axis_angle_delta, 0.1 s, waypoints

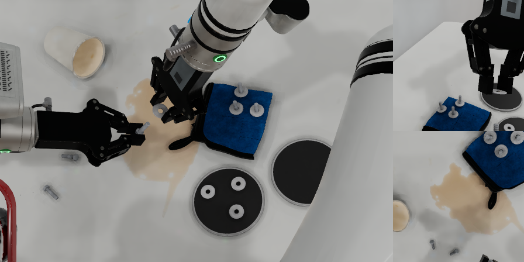R 356 -53 175, -2 48 -88, -81 -52 -27, 20. L 345 -1 119, 18 -81 -56, -98 -22 0, 10. Camera -16 -213 871, 43 15 -89, 3 -99 -15

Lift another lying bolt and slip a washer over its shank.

right position: 0.0 0.7 -0.5; rotation: 0.50 -0.37 -0.78 0.4; gripper: 1.4
left position: 0.0 -0.1 0.0; rotation: -0.21 -0.91 -0.35 0.5; gripper: 0.0
